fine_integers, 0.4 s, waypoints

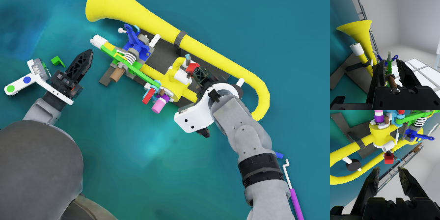R 372 -102 176, 60 49 -63, 12 72 68, 38. L 339 148 150, 95 -22 21, -24 -16 96, 25. Camera 6 -175 949, 33 14 -93, 40 -92 0
37192,-10232,17643,4587,23842,8912,3847,33863,14832,15005,12545,7995,12862,2478

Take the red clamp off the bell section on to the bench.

39423,-8467,15909,4614,23803,9034,3248,33882,14815,15024,12565,8003,12856,2460
